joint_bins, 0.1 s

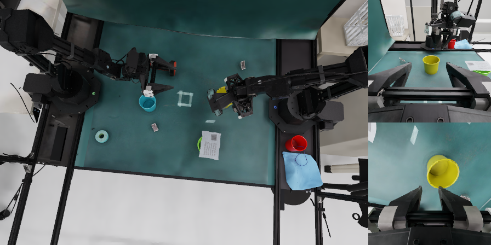R joints 8 -9 35 -8 65 -14, -15 -188 126, 13 4 -99, 90 42 14, 32. L joints 9 -1 60 11 -60 -6, 30 48 186, -1 -100 -1, -100 1 1, 67. Camera -312 -18 949, 23 1 -97, 9 -100 1

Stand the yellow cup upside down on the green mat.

128 133 134 127 117 129 115 128 128 128 128 128 128 255
